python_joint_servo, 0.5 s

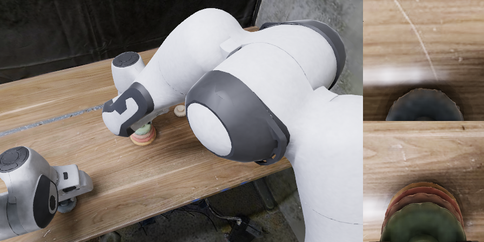R joints 19 35 2 -112 -1 146 67, 579 -36 81, 0 0 -100, -1 -100 0, 45. L joints 5 24 -3 -149 7 173 40, 423 253 30, 0 -1 -100, 0 -100 1, 26. Camera 71 6 796, 54 -20 -82, -35 -94 0
right.servo_j([0.328, 0.609, 0.029, -1.950, -0.022, 2.556, 1.161])
right.gripper.move(0.045)
left.servo_j([0.085, 0.421, -0.048, -2.595, 0.122, 3.016, 0.706])
left.gripper.move(0.026)

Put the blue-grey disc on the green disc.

right.servo_j([0.216, 0.473, 0.010, -2.016, -0.005, 2.488, 1.019])
left.servo_j([0.061, 0.211, -0.149, -2.568, 0.076, 2.776, 0.630])
left.gripper.move(0.016)
